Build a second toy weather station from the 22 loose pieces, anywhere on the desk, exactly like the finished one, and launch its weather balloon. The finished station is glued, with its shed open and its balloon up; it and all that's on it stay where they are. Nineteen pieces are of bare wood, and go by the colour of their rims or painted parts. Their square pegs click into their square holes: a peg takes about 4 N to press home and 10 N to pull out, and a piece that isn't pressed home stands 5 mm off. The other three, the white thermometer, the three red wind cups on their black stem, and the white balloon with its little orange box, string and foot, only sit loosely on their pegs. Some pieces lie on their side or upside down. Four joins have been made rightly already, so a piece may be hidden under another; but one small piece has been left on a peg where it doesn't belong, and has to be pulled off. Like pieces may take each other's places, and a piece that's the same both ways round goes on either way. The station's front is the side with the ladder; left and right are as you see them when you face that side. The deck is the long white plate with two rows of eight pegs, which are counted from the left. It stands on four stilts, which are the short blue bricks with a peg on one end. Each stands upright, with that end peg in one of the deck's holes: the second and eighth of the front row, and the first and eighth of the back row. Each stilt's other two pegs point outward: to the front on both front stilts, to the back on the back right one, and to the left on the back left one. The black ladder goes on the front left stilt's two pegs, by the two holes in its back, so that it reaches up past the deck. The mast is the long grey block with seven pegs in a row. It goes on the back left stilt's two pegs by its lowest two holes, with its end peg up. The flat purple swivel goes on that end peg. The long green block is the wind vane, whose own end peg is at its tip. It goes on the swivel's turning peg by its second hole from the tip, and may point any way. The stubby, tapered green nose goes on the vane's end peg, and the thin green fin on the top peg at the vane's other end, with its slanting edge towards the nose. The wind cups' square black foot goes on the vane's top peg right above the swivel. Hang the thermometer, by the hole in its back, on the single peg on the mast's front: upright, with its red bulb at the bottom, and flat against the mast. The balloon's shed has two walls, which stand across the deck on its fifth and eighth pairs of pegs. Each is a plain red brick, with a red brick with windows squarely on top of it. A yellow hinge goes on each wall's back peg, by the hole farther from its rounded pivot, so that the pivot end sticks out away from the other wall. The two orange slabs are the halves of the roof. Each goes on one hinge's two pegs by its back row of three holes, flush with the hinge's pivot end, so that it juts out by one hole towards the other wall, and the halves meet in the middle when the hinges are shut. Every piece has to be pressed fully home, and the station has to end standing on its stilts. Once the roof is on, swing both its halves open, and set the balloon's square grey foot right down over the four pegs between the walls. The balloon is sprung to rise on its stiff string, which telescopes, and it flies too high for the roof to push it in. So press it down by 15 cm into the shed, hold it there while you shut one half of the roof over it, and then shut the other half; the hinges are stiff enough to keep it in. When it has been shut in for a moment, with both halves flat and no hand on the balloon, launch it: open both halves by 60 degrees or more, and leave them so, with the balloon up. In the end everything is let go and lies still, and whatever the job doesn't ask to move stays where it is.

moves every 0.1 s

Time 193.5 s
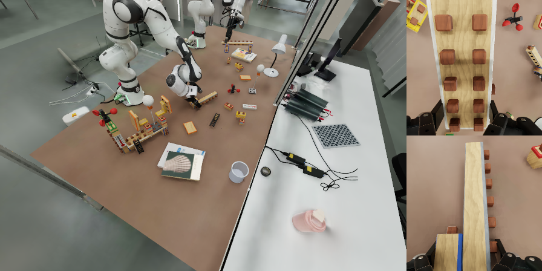C554 R498715483547580536560500420076e418563477 L552660610475586455473449418064e514552733

hold
R500496500
R500492500
R500485500
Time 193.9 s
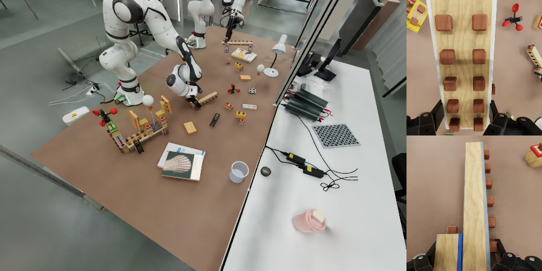C554 R498715483547581536559501419076e418562477 L552660610475586455473449418064e514552733

R500478500
R499472500
R498467500
R496469501499498498490
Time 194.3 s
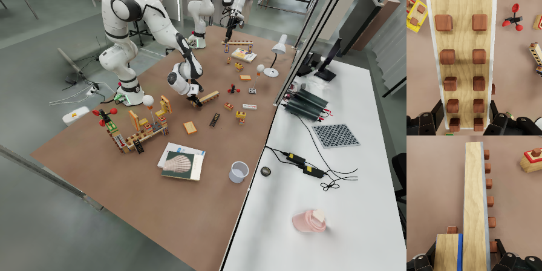C554 R500711482548581535558501419076e416561478 L552660610475586455473449418064e514552733

R492473502500497499490
R489480503500497499490
R489486503
R489489504
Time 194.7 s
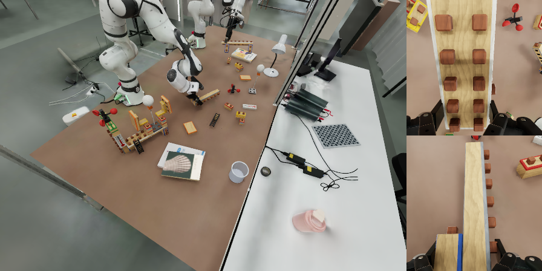C554 R500708482548581534558500419076e413559480 L552660610475586455473449418064e514552733

R490490504
R491490504
R492490504
R492490504
R492490504
R492490504
R492490504
R493490503
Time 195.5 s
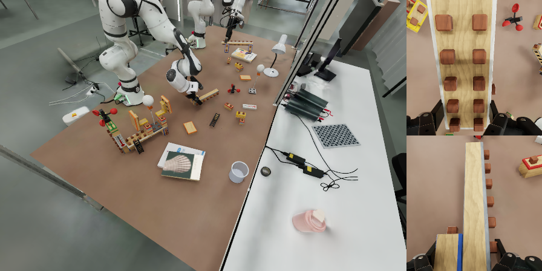C554 R499708482547581535559500419076e412559480 L552660610475586455473449418064e514552733

R495491502
R497493501
R499496500
hold
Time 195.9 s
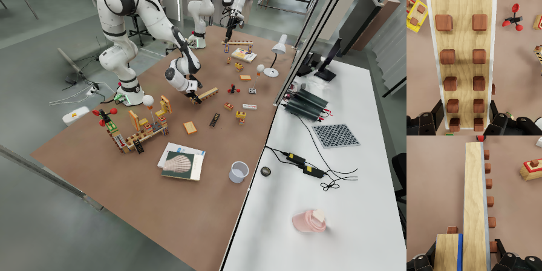C554 R498706483548580535560500420076e410558481 L552660610475586455473449418064e514552733

hold
hold
hold
R505496509505500503490 L499498496498505499490
R510492519510501506490 L498495492496510499490
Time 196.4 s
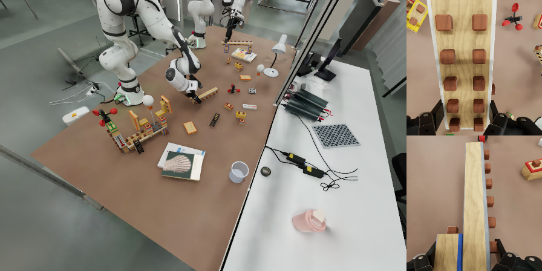C554 R498705484546580538560504420076e410557481 L552660610475586455471449419064e515552733

R519485533516502510490 L497491485492518498490
R527480542520503512490 L497486479488524498490
R534476549524503514490 L495481473485529499490
R538475553526503516490 L496479469483531498490
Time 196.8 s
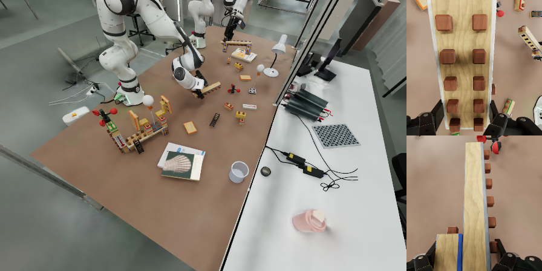C554 R502698498535576555556530423076e410558481 L550657606466581452452441435064e517553731

R540476555527503518490 L497479466482531497490
R543480556527503519490 L497480465481531496490
R545485557528502520490 L497480464479530495490
R547488558528501521490 L498479463478530493490
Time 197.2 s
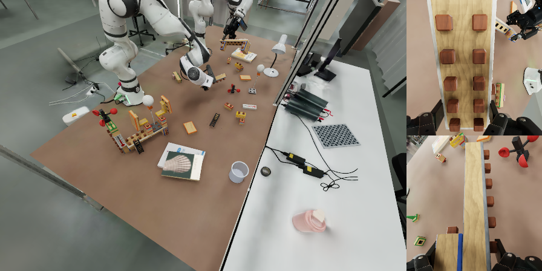C554 R510687516522563574545561435076e414560480 L547653599452572449435432466064e517553722

R549489559528501522490 L500479462476528492490
R551489559528500522490 L500479462475528491490
R551489560528500522490 L501484461474526490490
R551488560527499522490 L502489461474526490490e469517423
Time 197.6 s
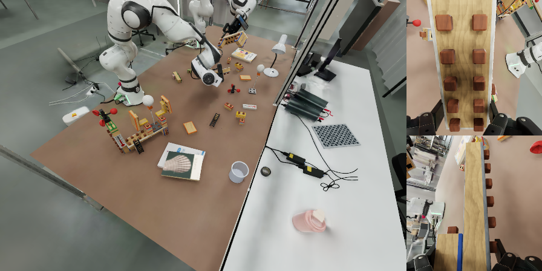C554 R519679534508544589527586455076e426569476 L545647591441561447426432503064e509553706

R550489556526498521490 L502496462473524490490e482521429
R549490553525498520490 L502500463471524492490
R543488544520499516490 L501502464469522493490
R538486536517500512490 L501503463468522494490
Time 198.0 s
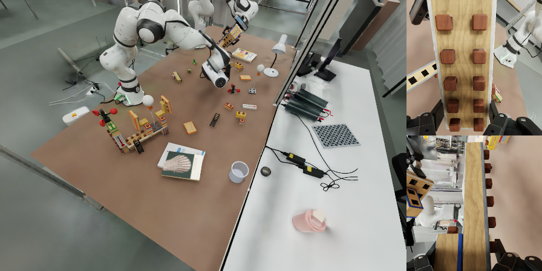C554 R527672549497525597508597475076e437580474 L543648582434553447426445538064e505558689

R530482525512501507490 L500505463467520494490
R524478517508503503490 L500507462466519494490
R520484510505504501490 L500509462465518495490
R516492506504504500490 L500509463464517495490
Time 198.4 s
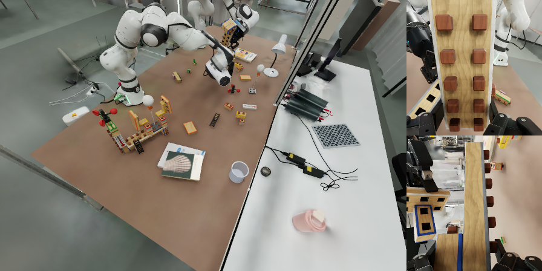C554 R531666554494519598503598481076e440583474 L541651574427541445433468566064e508565678

R514498504503504500490 L501509464464516495490
R513502503503504500490 L501509465464514495490
R513503503503504500490 L502508468466512496490e526536469
R513503503503504499490 L502506470469510497490e526534473
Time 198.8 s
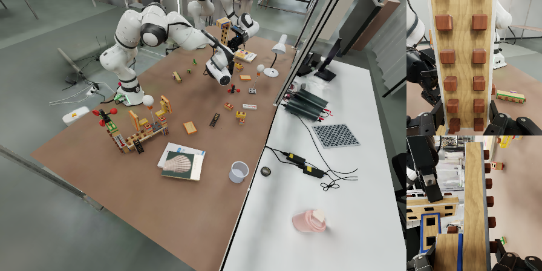C554 R531665554494519598503598481076e440582474 L539655566421530446442496582064e512574669

R513503503503504499490 L503503475473508499490
R513503503503504499490 L505500479477506500490
R513503503503504499490 L506498485483504502490
R513503503503504499490 L506497489489502503490
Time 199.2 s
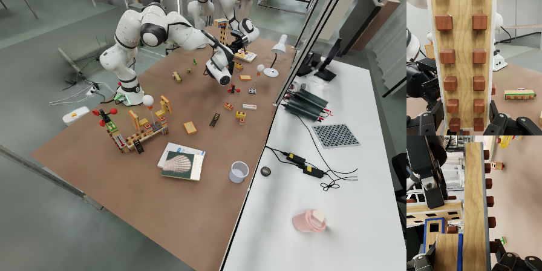C554 R531665554494519598503598481076e440582474 L539657562419523447448513584064e516579665

R513503503503504499490 L506496492492501504490
R511504502503503499490 L506494493493500504490
R510505502502502499490 L505495493494500504490
R508507502 L505496494494499504490
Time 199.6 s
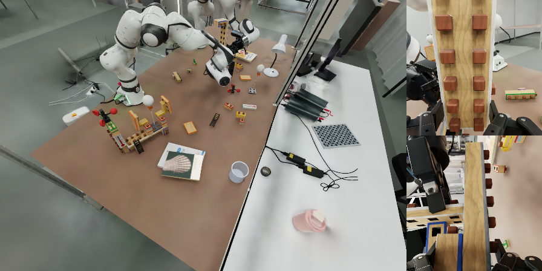C554 R532664554496517599502599483076e440583474 L539656561418523447449514585064e516579664

R507506501 L505497494494499504490
R506506501 L505497494494499504490
R506506501 L505497494494499504490
R505506501 L505497494495499504490
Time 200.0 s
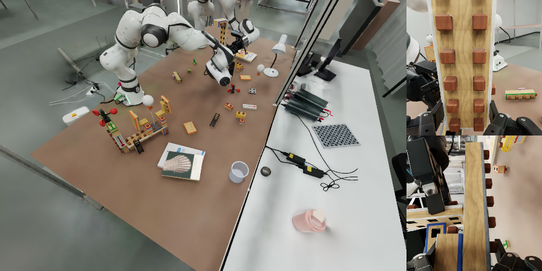C554 R533664554496517599502599483076e440583474 L539656561418522447449515585064e516580664

R505506501 L506497494495499504490
R505506501 L505498496496500504490
R505506501 L505497496496500503490
R505506501 L504497496496500503490
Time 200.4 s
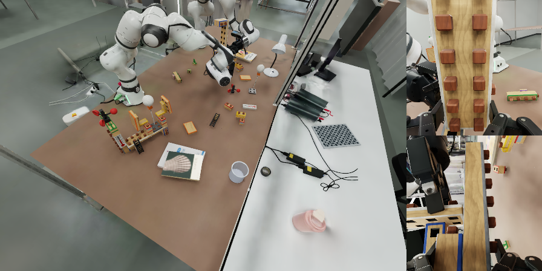C554 R533665554496517599502599484076e440583474 L539656561418521446448515584064e517580664

R505505501 L504497496496500503490
R504504501 L504497496496500503490
R503502500 L504497496496500503490
L504498497496500503490
